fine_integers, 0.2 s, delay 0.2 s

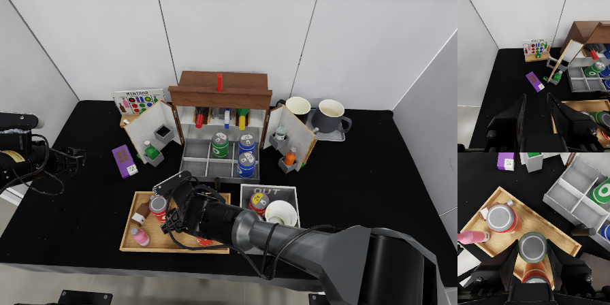R 238 58 73, 38 28 -88, 60 -80 0, 50. L 297 299 224, 69 -2 -73, -3 -100 1, 39. Camera 21 -49 638, 57 1 -82, 2 -100 0
23846,5847,7256,-27577,-9193,-6992,4979,29686,29858,22443,29055,-349,11540,3893

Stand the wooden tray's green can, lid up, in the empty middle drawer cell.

24076,6154,10007,-27445,-9131,-7258,4307,29690,29866,22465,29054,-347,11540,3950
